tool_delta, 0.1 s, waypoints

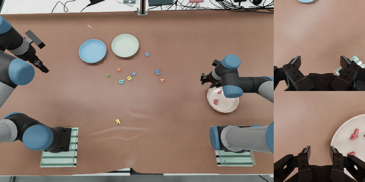R 427 964 380, 0 100 0, 90 0 -44, 43. L -486 714 388, -2 100 0, 73 2 -68, 85. Camera 1046, -2 94 33, 100 2 0

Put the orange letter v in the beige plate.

R473387499500500460501 L500500500
